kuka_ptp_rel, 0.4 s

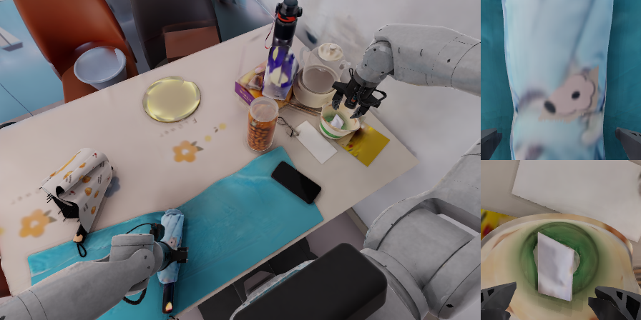R joints -124 25 91 -82 13 -31 55, 360 -523 134, 0 0 -100, 90 44 0, 55. L joints 146 36 -110 -134 -127 25 38, 247 203 43, 8 -5 -100, -47 -89 0, 77. Camera 114 33 786, 36 -21 -91, -49 -87 0

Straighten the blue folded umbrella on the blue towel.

R: PTP_REL {A1 1.88, A2 -1.25, A3 1.06, A4 -0.13, A5 -0.12, A6 -0.14, A7 3.04}
R: GRIP(53.9)
L: PTP_REL {A1 2.06, A2 0.53, A3 -0.41, A4 1.02, A5 0.77, A6 -1.03, A7 -0.27}
L: GRIP(39.7)
